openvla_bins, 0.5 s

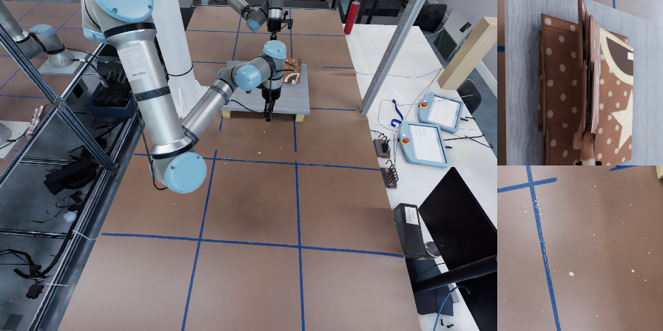R 88 -212 1085, 0 57 83, 25 -80 55, 37. L 134 -635 1441, -5 93 35, -8 35 -93, 12. Camera 1002, 0 -57 -82

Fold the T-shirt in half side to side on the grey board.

128 128 128 128 128 128 106 128 129 131 128 128 128 0
